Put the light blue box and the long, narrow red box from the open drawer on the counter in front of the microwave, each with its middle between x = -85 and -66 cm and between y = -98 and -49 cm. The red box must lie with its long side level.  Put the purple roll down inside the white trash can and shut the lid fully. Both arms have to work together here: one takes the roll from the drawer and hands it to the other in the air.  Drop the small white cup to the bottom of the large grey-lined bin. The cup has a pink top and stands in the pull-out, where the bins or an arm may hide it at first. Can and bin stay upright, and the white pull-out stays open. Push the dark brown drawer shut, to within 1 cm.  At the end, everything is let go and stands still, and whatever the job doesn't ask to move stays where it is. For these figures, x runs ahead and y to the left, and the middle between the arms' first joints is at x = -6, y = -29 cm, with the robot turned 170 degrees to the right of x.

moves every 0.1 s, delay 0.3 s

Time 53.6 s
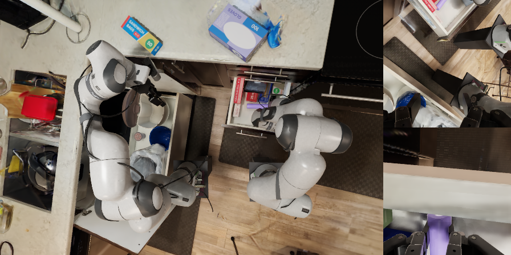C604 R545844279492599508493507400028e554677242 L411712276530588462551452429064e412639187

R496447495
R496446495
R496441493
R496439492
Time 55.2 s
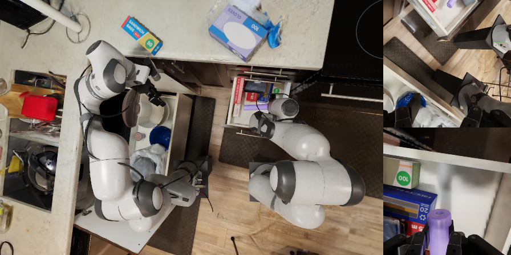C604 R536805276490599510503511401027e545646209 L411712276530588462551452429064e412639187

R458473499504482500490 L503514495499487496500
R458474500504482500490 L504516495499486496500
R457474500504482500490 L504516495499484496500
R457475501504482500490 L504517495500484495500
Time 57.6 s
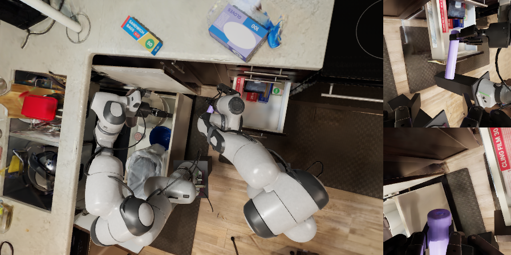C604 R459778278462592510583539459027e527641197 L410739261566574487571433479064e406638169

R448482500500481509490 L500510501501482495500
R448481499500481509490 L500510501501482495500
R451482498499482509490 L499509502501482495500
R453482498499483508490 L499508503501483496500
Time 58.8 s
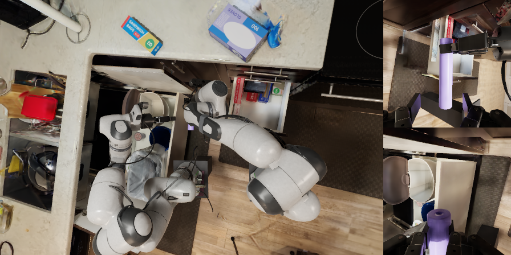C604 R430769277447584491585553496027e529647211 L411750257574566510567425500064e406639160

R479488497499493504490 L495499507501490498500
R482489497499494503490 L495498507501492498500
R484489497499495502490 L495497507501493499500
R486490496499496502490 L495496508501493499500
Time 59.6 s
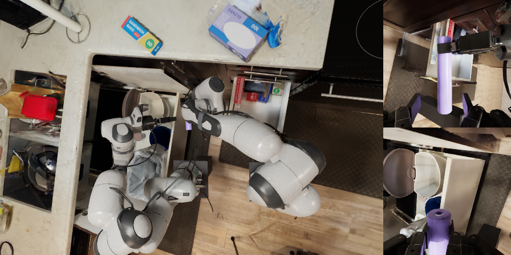C604 R425768277445582487583556502027e529649215 L412752257575565516565424503064e406639158

R495495499 L499498502
R499498500
hold
hold
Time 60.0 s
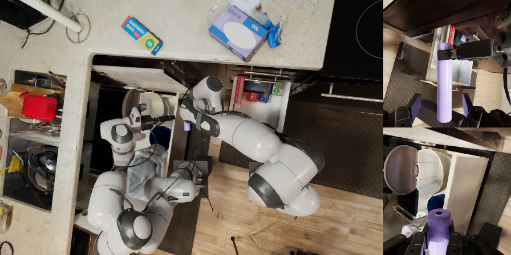C604 R422765276444582485582557504027e529649215 L411751259574564519565424506064e406639157

hold
hold
hold
L508508501
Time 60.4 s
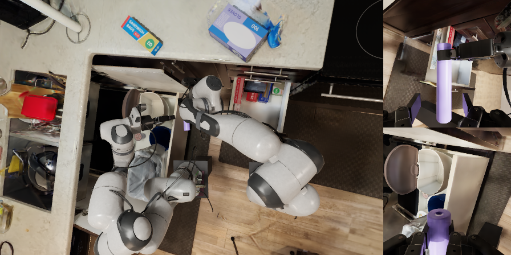C604 R422766277444582485582557504027e529649215 L411750259574564520565424506064e406640156

L516516503
L526524505
L531528506
L525524505
L521523505
L517521506
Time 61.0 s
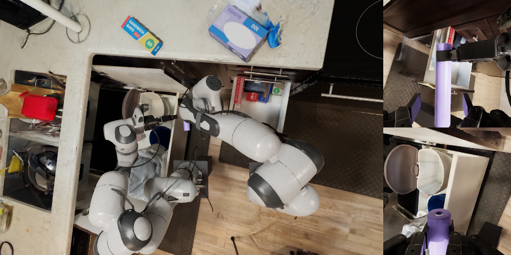C604 R422766276444582485582557504027e528649215 L415754259574564521564423508064e405639157

L516520506
L512516505
L511515504
L509513505
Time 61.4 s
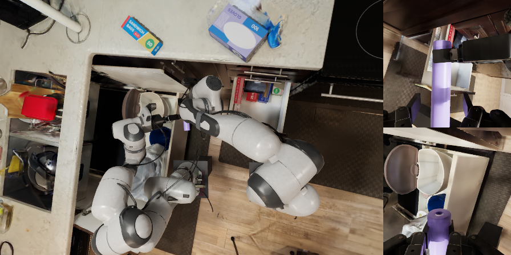C604 R422766276444582485582557504027e528649215 L421759261574564521563423509064e405639160

L509513504
L509513504
L510513504
L510513504501502501500
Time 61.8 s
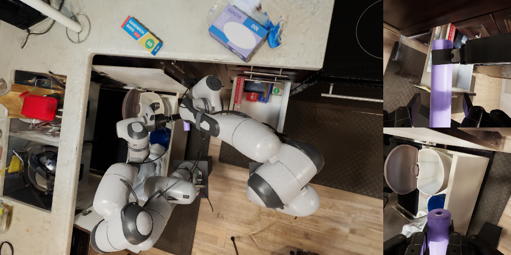C604 R422765277444582485582557504027e528649215 L424762261574564521563423509064e405639163

L508512503501502501500
L506510502501503502500
L503508502501503502500
L503506502502503502500
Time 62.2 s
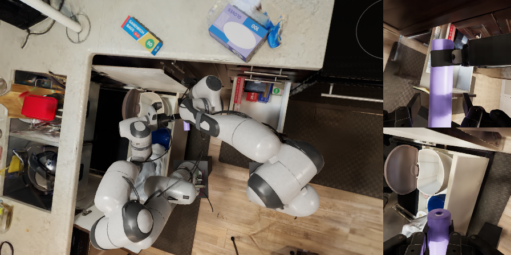C604 R422765277444582485582557504027e528649215 L427764262574563521563423509064e405638166

L503505502502503501500
L503505502501503501460
L502505502501503501460
L501504502500502501460
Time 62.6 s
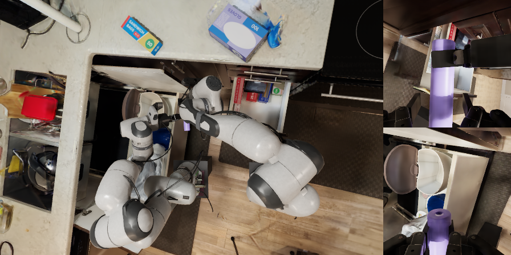C604 R422765276445582485582557504027e528649215 L427764262574564521563423509064e406638166

L500502503500501501460
L499500503500500501460
L498499503500500500465
L497499502500500500473
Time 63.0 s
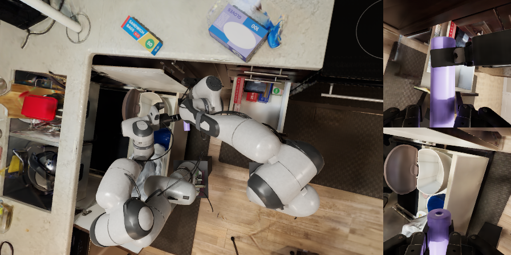C604 R422765276444582485582557504027e528649215 L428766262574564520564424507035e406638168

L497499502500500500473
L497499502500500500473
L497499502
L497499502
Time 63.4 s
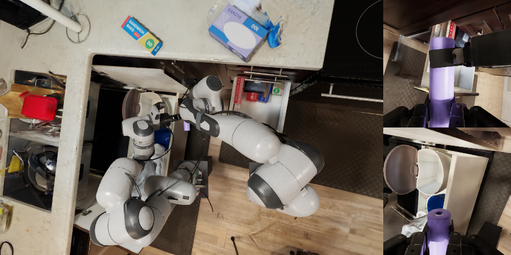C604 R423766277444582485582557504027e528649215 L428766262574564520565424506026e406638168

L497500501
L497500501
L497500501
L497500501
L497500501
L497500501
L497500501
L497500501
L497500501
L497500501
R499500499500500500532 L497500501
R499500499500500500532 L497499501
R499500499499500500532 L497499501
R499500499499500500524
R500500500499500500515 L501499497
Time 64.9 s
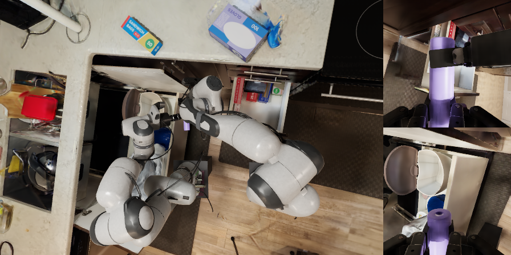C604 R422765277444582485582557504035e528649215 L428766263574565520565424506026e406638169

R500500500500500500505 L502498496
L502497497
L503497497
L503497497
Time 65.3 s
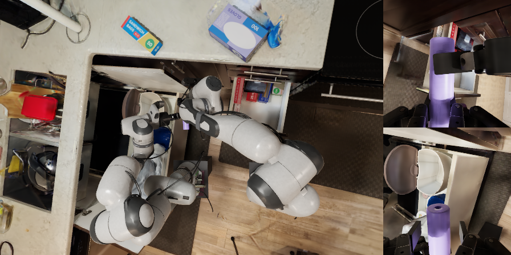C604 R422765276444582485582557504059e528649215 L427766264573565520565424506026e406638170

L503497497
L503497497
L502498497
L501498498
R507490502 L501498498
R513481504 L501498498
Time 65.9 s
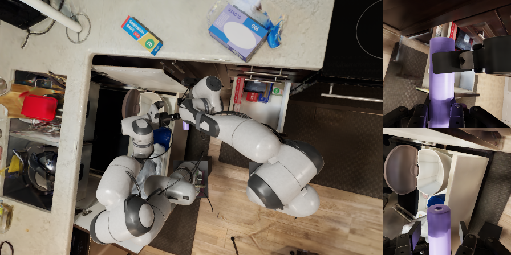C604 R422765276444582485582557504059e528648214 L427766263574564520565424506026e406638170

R522470506
R528462507
R525466506
R530485501503499495500 L491505502499500503490
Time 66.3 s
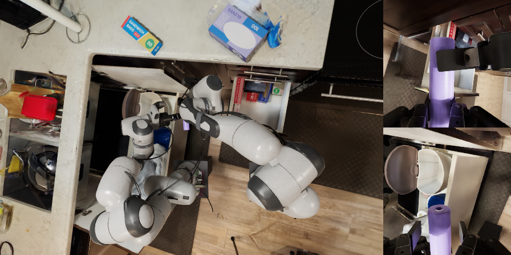C604 R424762277444582485582556503059e529647211 L428766263574564520564424506026e406638169

R535504496504499490500 L484509503499500506490
R534515493504499489500 L481511505499501507490
R539527493504500486500 L472515508499501510490
R541533495504501485500 L465519511499501512490
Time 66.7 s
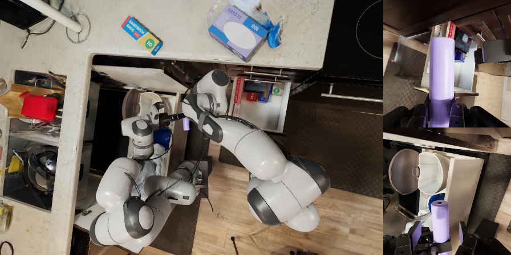C604 R431754279446583486583555502059e529643204 L427766262574564520564424506026e406638169

R542538498505502484500 L459523514498501514490
R532530500505502488500 L467521512498501512490
R530530501505502489500 L465524513498502513490
R532530503506503489500 L462526513498503514490
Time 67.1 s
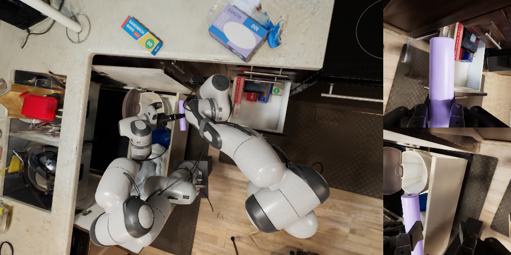C604 R441761276456589488590544504059e528642199 L421768262569569520570429505026e406638169

R536534504507503487500 L456528514498503516490
R528527503506502490500 L464524513498503513490
R527528505506502492500 L462525513499503513490
R529530507506503493500 L460527513499504515490
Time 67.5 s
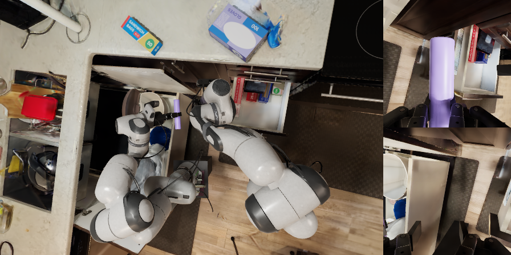C604 R450769276467594492594534503059e528642199 L412772264561577519577437505026e406638173

R533534509506504493500 L455529514499504516490
R525529507504503495500 L464525512499504513490
R523530508505502497500 L463526512499504513490
R524532511506502498500 L459527512500505515490
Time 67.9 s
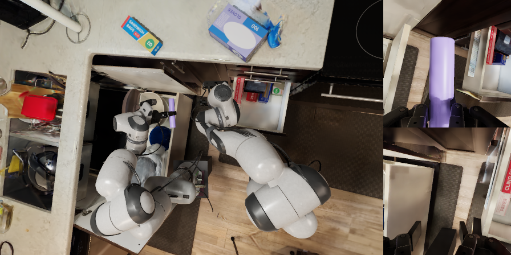C604 R461778278477597500597523500059e528642200 L400778267551584518585448506026e407638179

R528535513506503498500 L454529513500505516490
R521530509504502498500 L463525511499505513490
R521531509505502500500 L463526511499505513490
R522532511506502501500 L460528512499505514490
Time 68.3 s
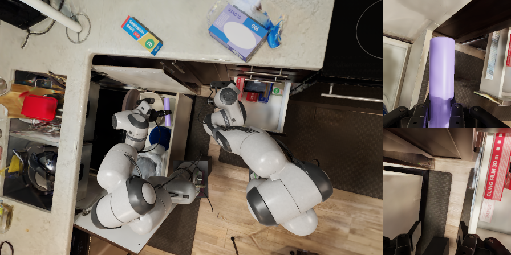C604 R469784281480598505598520498059e529643203 L392782268542589518590456505026e407639185

R526535512507502502500 L455530513500505516490
R520530508505501501500 L463526511499504513490
R520531508506501502500 L463527511499504513490
R520532509507501503500 L462528513500504514490
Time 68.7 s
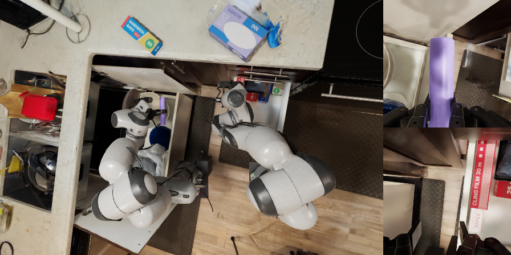C604 R479792286482598512598519494059e531645209 L381788270531594517595468504026e408641192

R525536510508501504500 L457530514500505515490
R519531506506500503500 L467527513500504512490
R519533506505499503500 L466529513500504512490
R518532506506498503500 L464530514500504513490
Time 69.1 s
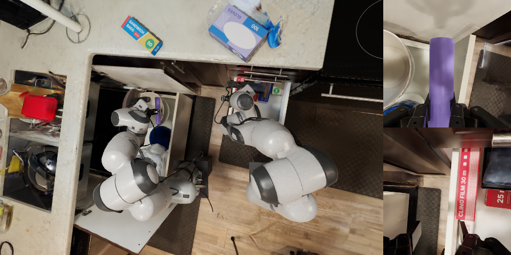C604 R488799289481596520597521491059e534649216 L370793272520597517598480503026e408643200

R519531506507497503500 L463531514500504513490
R517529504506497502500 L468529512499504512490
R510522501504496502500 L473527512499504510490
R502515500502496501500 L477525511499504509490
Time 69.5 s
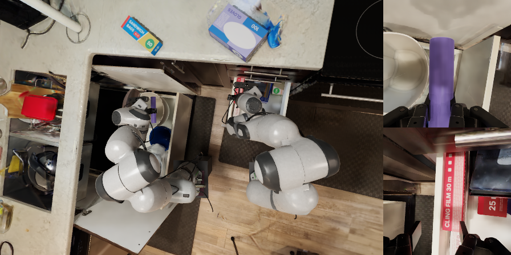C604 R495806292479594525596524489059e536653222 L360797273509598518599490502026e408646207

R498509500502496501500 L480522510499504508490
R497507501502496500500 L482521509499504507490
R497506501502496500500 L485519508499504506490
R497507500501496500500 L487518508500504506490
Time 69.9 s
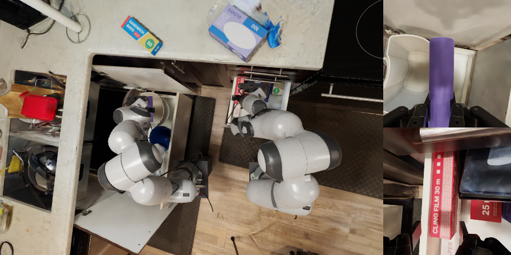C604 R498809292478594527596526489059e538657227 L354801275503598517600497502026e407649213

R497507500501496500500 L488517507500504505490
R498506500 L489517507500504505490
R499504501 L490517506499504505490
R499502502 L493516506499503504490
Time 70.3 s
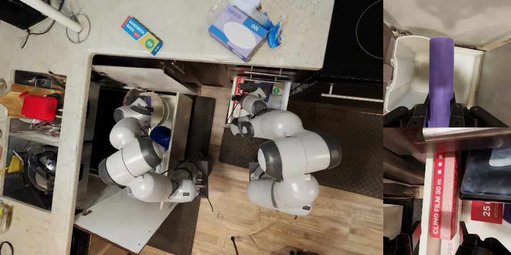C604 R497810292477593528596526492059e539657228 L350804276498598518600501501026e406652217

R499500502 L496515505499503504490
R499499501 L497514505499503503490
L498513504499503503490
L498512504499503502490
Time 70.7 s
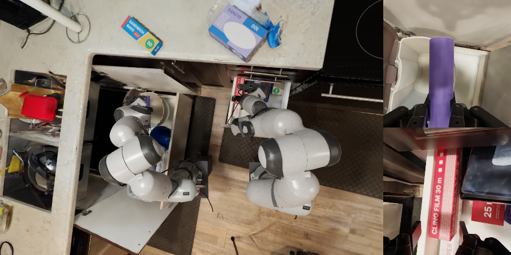C604 R497811292477593528596526493059e539658229 L348805276497598518600503501026e406653218

L498512504499503502490
L499511504499503502490
L499508503
L499505502
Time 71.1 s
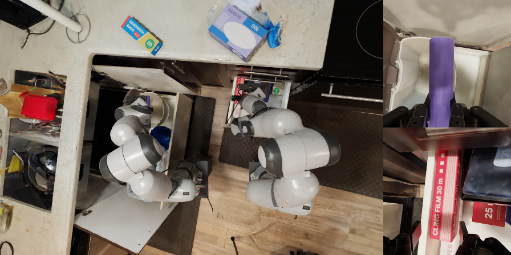C604 R497811292477593528596526494059e539659229 L348806277496598518600504500026e406654219

hold
hold
L500497499
L501497499
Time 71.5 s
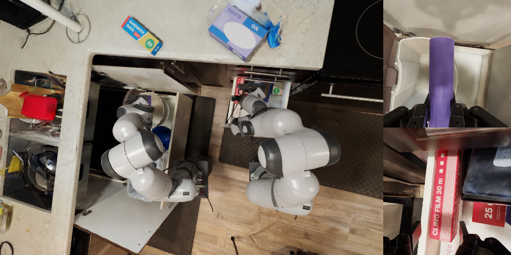C604 R497811292477593528596526494059e539659229 L347809278495598517600506498026e406656222

L501497499
L502497499
L502497499
L502497499
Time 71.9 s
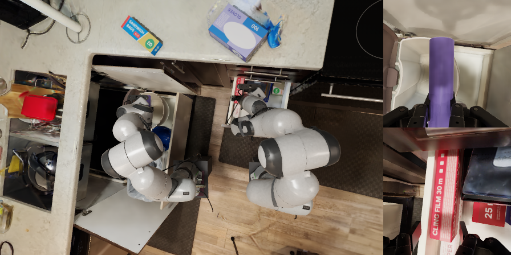C604 R497811292477593528596526494059e539659229 L347808278494598517600506498026e406656222

L502497499
L502497499
L502498499
L502499498
L502500497
L502500497
L502500498
hold
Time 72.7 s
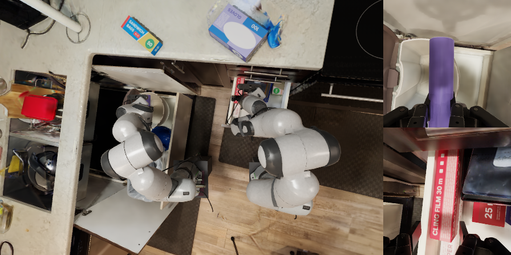C604 R497811292477593528596526494059e539658229 L347808278494598517600506498026e406656222

hold
hold
hold
hold
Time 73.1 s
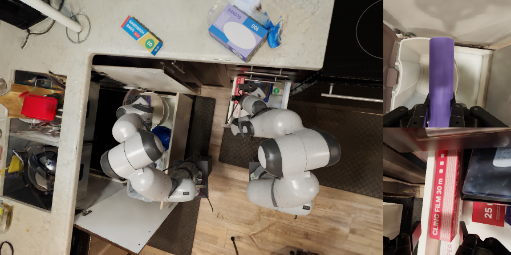C604 R497811292477593528596526494059e539658229 L347808277495598517600506498026e405655221

R501505492498497500500 L492509502500502497490
R502510484496494499500 L484518505499503494490
R503514478494491498500 L477531506499505492490
R504516475494489498500 L470542508498505491490
R505516476495489498500 L470550508497506492490
R505518479495489498500 L475557508497505493490
R504521481496489499500 L481562508497504495490
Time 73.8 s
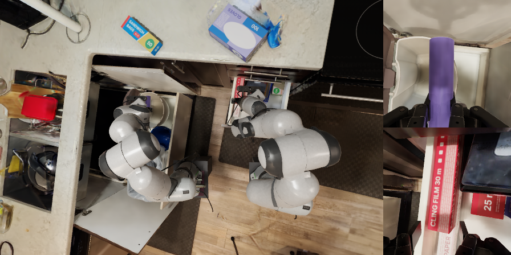C604 R497814287477595523597524496059e539658229 L345810277500599517600501495026e402657222

R504523484496489499500 L486564508498504495490
R503527490497492500500 L489565507498503496490
R501530497498494500500 L490565506498503496490
R499532502499495501500 L491565505499502497490
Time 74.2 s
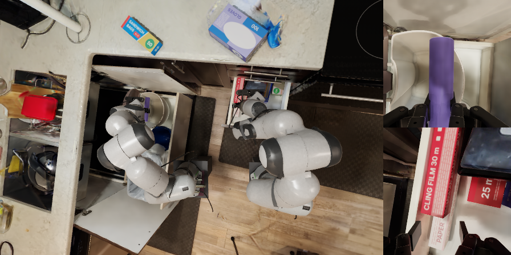C604 R499818280478596515598521504059e540659230 L338824276508599514599494489026e392667230

R497529508500496501500 L491565505499502497490
R496525512501496502500 L492565505
R496522515502497502500 L491566504
R497518516502497502500 L492566504500501499490
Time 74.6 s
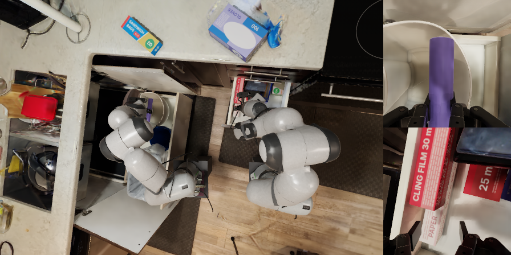C604 R500824277479597511598520505059e540662233 L337839276511599512599491486026e386679235

R497515515502497502500 L491567503
R497512515502497501500 L491568502
R497510512502497501500 L492568502499500500490
R497509509502497501500 L493569501
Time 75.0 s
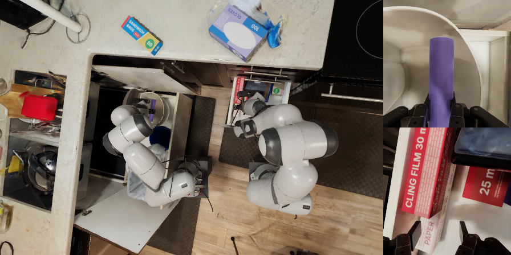C604 R500827279479597511598521505059e540665236 L336851276513599511598489485026e381689238

R497509507502496501500 L493568501
R499509506501496501500 L494569501
R501509507501497501500 L494570500500500500490
R501509507501497501500 L495557499
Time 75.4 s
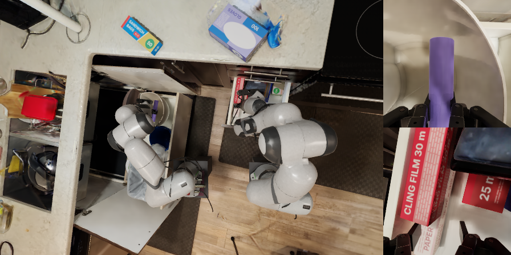C604 R500827281479597512598521505059e540666236 L335865276514598510598488484026e377702241

R502509506501497502500 L495555499
R502509506501497502500 L495552498
R503509506501497502500 L496550498
R503509506501497502500 L498547497
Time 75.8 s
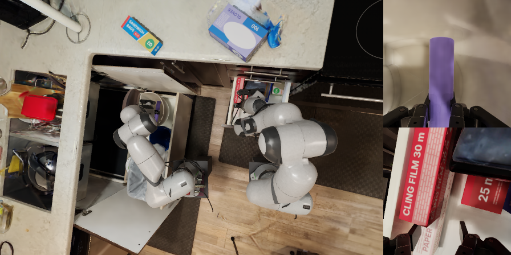C604 R501827281479597512598520506059e540666237 L334879277515598510598487484026e375715241

R503508507501497502500 L499543496
R502508507501497502500 L500539496
R501508507501497502500 L500535496
R500508507501497502500 L501532495
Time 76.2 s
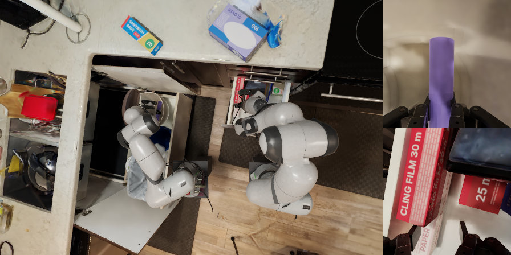C604 R502828282479597512598520506059e541667237 L332889277514598510598488483026e374725240

R500508506501497502500 L502529495
R501507506 L503525494
R502505506 L503522493
R502503505 L504519493
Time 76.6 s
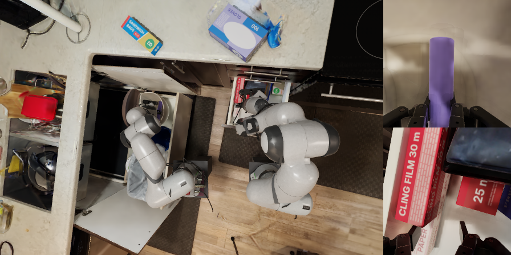C604 R503828282479597512598520507059e542667237 L332893278514598511598488482026e374730240

R502501505 L504518492
R500501504 L504517492
R498501503 L505518492
R496501502 L504516492
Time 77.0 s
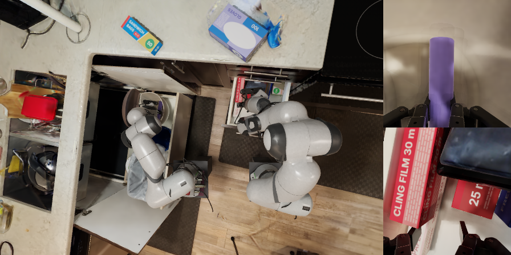C604 R505830283478597512597521508059e544669238 L331894278514598511598488482026e374732239

R496501502 L502512495
R496500502 L500506498
R496500501 L499501501
R498500501 L499498502
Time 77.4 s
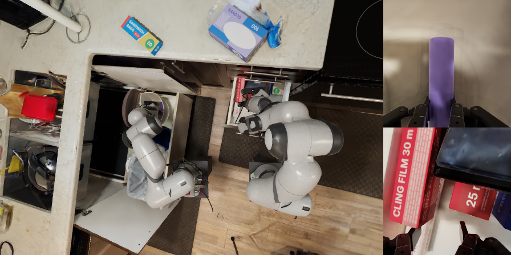C604 R506830284478597512597521508059e545669238 L333898276515598510598487484026e373735239

L500497502
L500497500
L501498499
L501498499
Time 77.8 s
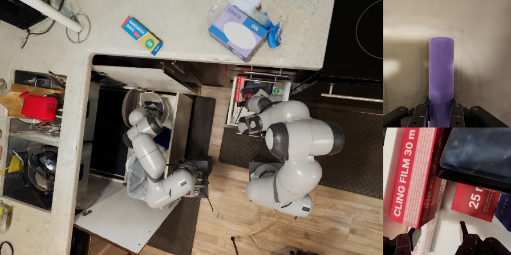C604 R505830284477597513597522508059e545669238 L332899277514598510598488484026e373736238

L501498499
L501498499
L501498498
L501498499
L501498499
L501498499
L501498498
L501498498
L501498498
L501498499
L501498499
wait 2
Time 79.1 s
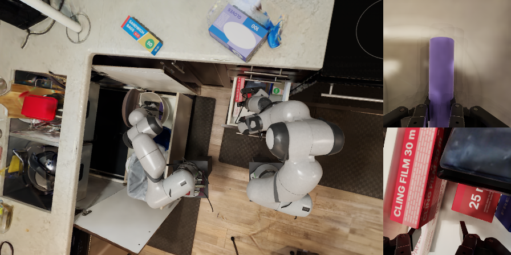C604 R505830284477596513597522509059e546669238 L332899276514598510598488484026e373736238

hold
hold
hold
R502500500
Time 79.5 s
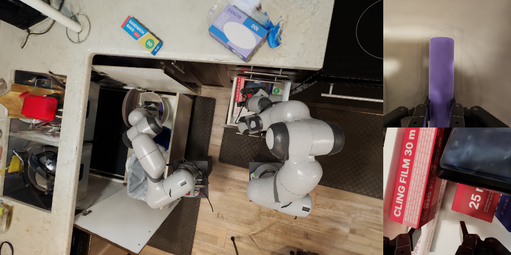C604 R505830284477597512597522509059e546669238 L332898276514598510598487484026e373735238

R503500501
R505500501
R507500502
R506500502
R504500501
R502500501
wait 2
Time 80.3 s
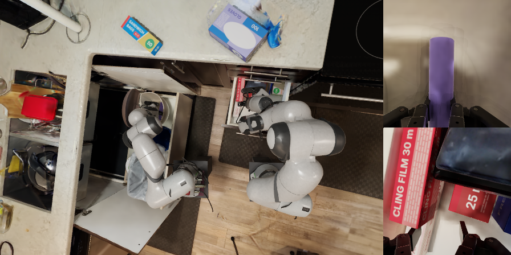C604 R506830284477597512597522508059e546669238 L332898276514598510598487484026e373735238

R500495496 L500501500500501500518
R499491491 L500501500500501500518
R499478491 L500501500500501500518
R500464491 L500501500500501500512
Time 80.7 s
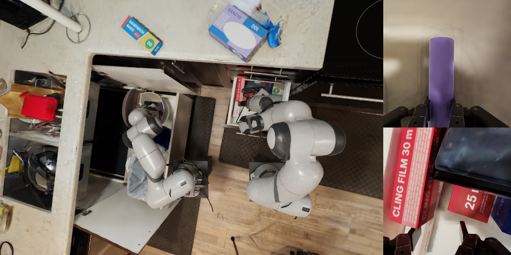C604 R506830284477597512597522508059e547669238 L332898276514598510598487484026e373735238

R499457497503501499500 L500490500
R500455503505503499500 L501479500
R497466508508505499500 L501464500
R493478512509508500500 L503453499500500500500
